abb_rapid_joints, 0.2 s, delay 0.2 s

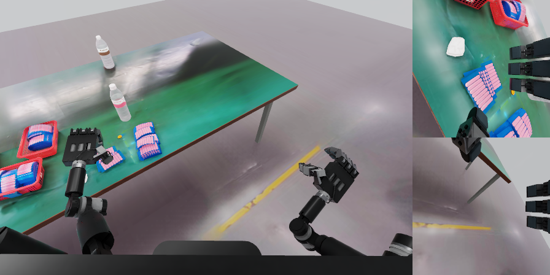R joints 105 -70 -124 -34 95 -91 -14, 528 -469 83, 62 21 -76, -21 97 10, 114, tips -112 -41 144, -161 -174 131, -137 -196 130, -110 -215 123. L joints -87 -110 -157 90 -118 -43 -34, 558 470 109, 8 10 -99, 62 78 12, 75, tips -112 56 137, -131 140 138, -105 159 138, -80 177 129. Torso joints 23. Base. Camera 42 0 823, 66 0 -75, 1 -100 0
T_ROB_R: MoveAbsJ [104.8,-69.8,-124.1,-34.1,94.7,-91.3,-13.6], vmax, fine, tool0;
T_ROB_R: g_MoveTo 114.0;
T_ROB_R: Set_thumb [-111.8,-40.5,144.2];
T_ROB_R: Set_index [-161.5,-173.8,130.8];
T_ROB_R: Set_middle [-136.5,-196.0,130.3];
T_ROB_R: Set_ring [-109.9,-215.0,122.7];
T_ROB_L: MoveAbsJ [-87.2,-109.8,-156.8,89.8,-117.7,-42.5,-33.8], vmax, fine, tool0;
T_ROB_L: g_MoveTo 74.9;
T_ROB_L: Set_thumb [-111.8,55.8,137.4];
T_ROB_L: Set_index [-130.5,139.8,137.7];
T_ROB_L: Set_middle [-105.3,159.2,137.5];
T_ROB_L: Set_ring [-80.4,177.5,129.0];
Set_torso [23.5];
Set_base [0.0,0.0,0.0];

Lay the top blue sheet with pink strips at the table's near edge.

T_ROB_R: Set_thumb [-111.7,-40.4,144.2];
T_ROB_R: Set_index [-160.9,-173.2,131.1];
T_ROB_R: Set_ring [-109.2,-214.1,123.2];
T_ROB_L: g_MoveTo 74.3;
T_ROB_L: Set_thumb [-111.6,56.0,137.4];
T_ROB_L: Set_index [-130.8,140.2,137.7];
T_ROB_L: Set_middle [-105.7,159.7,137.5];
T_ROB_L: Set_ring [-80.7,177.9,129.0];
Set_base [17.2,-1.9,-1.6];
